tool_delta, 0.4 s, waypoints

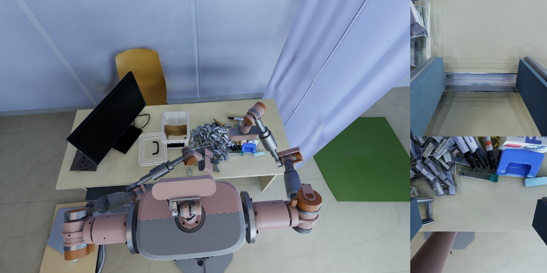R 172 1027 558, 0 98 18, 100 -1 7, 77. L 52 1244 493, 59 80 0, 1 0 -100, 48. Camera 1261, -2 87 50, 100 2 0

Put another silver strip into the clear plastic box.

R500499501500500500501 L517496466500500500456
